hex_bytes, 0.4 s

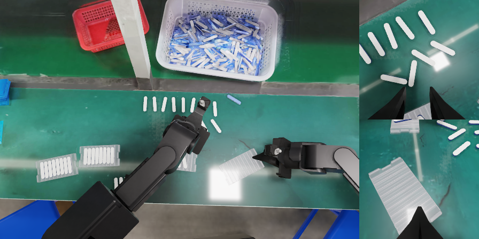R 222 866 134, -73 67 11, 15 0 99, 0. L 37 829 206, 23 91 34, 85 -2 -52, 29. Camera 896, 0 96 28, 100 0 0

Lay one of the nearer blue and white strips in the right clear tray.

800800800800800800FFF8017D28F77567FE990B40
